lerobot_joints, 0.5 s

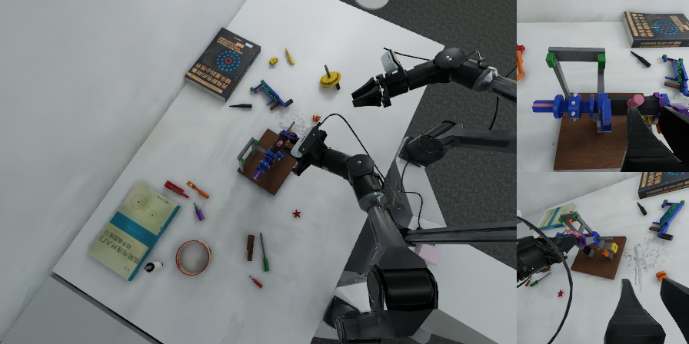R joints -27 62 -31 71 57 -69, 274 -249 200, 68 51 -53, 27 -84 -47, 33. L joints -57 110 -78 71 43 -104, 375 -42 163, 83 -10 -56, -10 -99 4, 25. Camera 321 237 876, 13 -22 -97, -87 -49 0
{"right_j1.pos": -27.3, "right_j2.pos": 61.8, "right_j3.pos": -30.6, "right_j4.pos": 70.6, "right_j5.pos": 56.7, "right_j6.pos": -69.1, "right_grip.pos": 36, "left_j1.pos": -56.9, "left_j2.pos": 110.5, "left_j3.pos": -77.5, "left_j4.pos": 70.9, "left_j5.pos": 42.7, "left_j6.pos": -103.5, "left_grip.pos": 27}

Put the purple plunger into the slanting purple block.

{"right_j1.pos": -27.3, "right_j2.pos": 61.8, "right_j3.pos": -30.6, "right_j4.pos": 70.6, "right_j5.pos": 56.7, "right_j6.pos": -69.1, "right_grip.pos": 36, "left_j1.pos": -55.9, "left_j2.pos": 102.8, "left_j3.pos": -76.5, "left_j4.pos": 57.7, "left_j5.pos": 46.4, "left_j6.pos": -81.2, "left_grip.pos": 27}
